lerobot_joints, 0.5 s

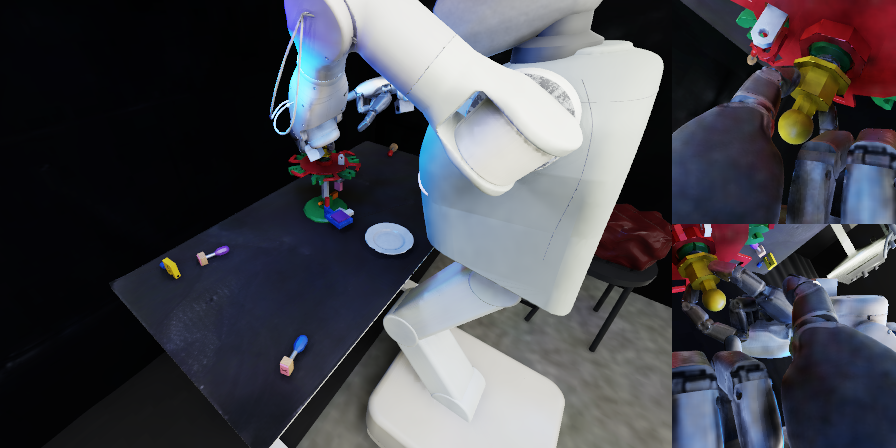R joints 148 -32 -67 120 -31 -35 0, 444 -40 304, 12 60 -79, -99 0 -15, 60, tips -54 -59 203, -53 -133 204, -26 -75 100, -5 -78 93, 13 -85 83. L joints 133 -13 -67 97 -19 -26 5, 510 8 225, 1 -51 -86, 100 0 1, 29, tips -43 78 196, -44 117 198, -25 77 99, -4 79 94, 15 84 84. Camera -80 660 622, 51 -60 -62, -77 -64 0
{"right_j1.pos": 148.2, "right_j2.pos": -31.6, "right_j3.pos": -67.1, "right_j4.pos": 120.2, "right_j5.pos": -30.7, "right_j6.pos": -34.8, "right_j7.pos": 0.5, "right_grip.pos": 63, "right_thumb_x.pos": -54.5, "right_thumb_y.pos": -59.4, "right_thumb_z.pos": 203.3, "right_index_x.pos": -52.6, "right_index_y.pos": -132.6, "right_index_z.pos": 203.5, "right_middle_x.pos": -25.6, "right_middle_y.pos": -75.4, "right_middle_z.pos": 100.2, "right_ring_x.pos": -4.6, "right_ring_y.pos": -77.8, "right_ring_z.pos": 93.4, "right_little_x.pos": 13.5, "right_little_y.pos": -84.6, "right_little_z.pos": 83.3, "left_j1.pos": 132.7, "left_j2.pos": -13.0, "left_j3.pos": -66.6, "left_j4.pos": 96.5, "left_j5.pos": -18.6, "left_j6.pos": -25.9, "left_j7.pos": 4.7, "left_grip.pos": 30, "left_thumb_x.pos": -43.4, "left_thumb_y.pos": 77.7, "left_thumb_z.pos": 195.8, "left_index_x.pos": -44.2, "left_index_y.pos": 117.0, "left_index_z.pos": 197.5, "left_middle_x.pos": -24.6, "left_middle_y.pos": 76.6, "left_middle_z.pos": 99.3, "left_ring_x.pos": -4.4, "left_ring_y.pos": 78.7, "left_ring_z.pos": 94.3, "left_little_x.pos": 14.9, "left_little_y.pos": 84.0, "left_little_z.pos": 84.1}

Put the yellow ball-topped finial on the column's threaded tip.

{"right_j1.pos": 148.2, "right_j2.pos": -31.6, "right_j3.pos": -67.1, "right_j4.pos": 120.2, "right_j5.pos": -30.7, "right_j6.pos": -34.8, "right_j7.pos": 0.5, "right_grip.pos": 66, "right_thumb_x.pos": -54.5, "right_thumb_y.pos": -59.6, "right_thumb_z.pos": 203.3, "right_index_x.pos": -52.4, "right_index_y.pos": -132.1, "right_index_z.pos": 203.5, "right_middle_x.pos": -25.7, "right_middle_y.pos": -75.5, "right_middle_z.pos": 100.1, "right_ring_x.pos": -4.6, "right_ring_y.pos": -77.8, "right_ring_z.pos": 93.4, "right_little_x.pos": 13.4, "right_little_y.pos": -84.7, "right_little_z.pos": 83.3, "left_j1.pos": 127.5, "left_j2.pos": -13.2, "left_j3.pos": -68.0, "left_j4.pos": 82.9, "left_j5.pos": -28.5, "left_j6.pos": -14.6, "left_j7.pos": 24.7, "left_grip.pos": 0, "left_thumb_x.pos": -43.5, "left_thumb_y.pos": 77.6, "left_thumb_z.pos": 195.9, "left_index_x.pos": -44.2, "left_index_y.pos": 117.0, "left_index_z.pos": 197.5, "left_middle_x.pos": -24.6, "left_middle_y.pos": 76.6, "left_middle_z.pos": 99.3, "left_ring_x.pos": -4.4, "left_ring_y.pos": 78.7, "left_ring_z.pos": 94.3, "left_little_x.pos": 14.8, "left_little_y.pos": 84.1, "left_little_z.pos": 84.1}
